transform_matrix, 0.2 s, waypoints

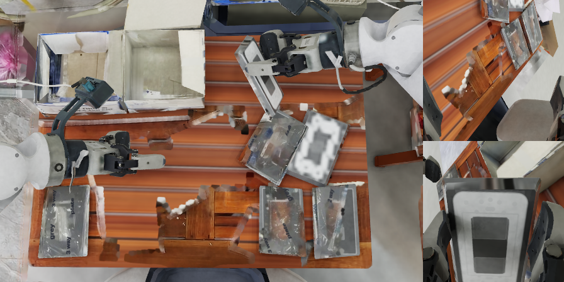R 499 -20 180, -2 91 -42, 72 -28 -63, 73. L 333 147 160, 24 -80 -56, -32 -61 73, 103. Camera 166 31 988, 23 2 -97, 7 -100 0
right matrix: 0.690 0.723 -0.018 0.499 0.313 -0.276 0.909 -0.020 0.652 -0.633 -0.417 0.180; gripper: 0.073
left matrix: 0.918 -0.317 0.237 0.333 -0.004 -0.605 -0.796 0.147 0.396 0.730 -0.557 0.160; gripper: 0.103

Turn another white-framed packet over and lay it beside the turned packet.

right matrix: 0.720 0.694 -0.007 0.496 0.212 -0.210 0.955 -0.014 0.661 -0.688 -0.298 0.197; gripper: 0.032
left matrix: 0.896 -0.373 0.242 0.352 0.022 -0.506 -0.862 0.127 0.444 0.778 -0.445 0.175; gripper: 0.104
